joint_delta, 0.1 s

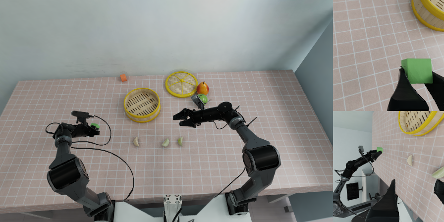R joints 9 94 -66 69 63 -22, 326 -60 218, 14 87 -47, 5 -48 -87, 67. L joints 27 91 -57 -38 44 66, 359 375 119, 51 -22 -84, -29 -95 7, 33. Camera -159 10 1023, 56 -1 -83, -5 -100 -2

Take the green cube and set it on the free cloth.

R500500500500500500501 L499539532524398449485
